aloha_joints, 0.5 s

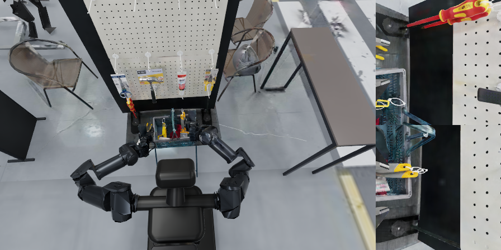R joints -36 -27 42 -103 -83 44 -65, 557 -87 275, 76 4 -65, 5 -100 0, 50. L joints -32 57 -60 -120 78 10 59, 509 202 270, 88 4 -47, 4 -100 0, 45. Camera -114 -36 1505, 46 -2 -89, -3 -100 1
[-0.560, 0.993, -1.049, -2.091, 1.358, 0.171, 1.035, 0.42, -0.627, -0.471, 0.741, -1.797, -1.446, 0.762, -1.135, 0.47]

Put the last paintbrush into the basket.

[-0.560, 0.993, -1.049, -2.091, 1.358, 0.171, 1.035, 0.43, -0.566, -0.538, 0.728, -1.903, -1.423, 0.729, -1.144, 0.47]
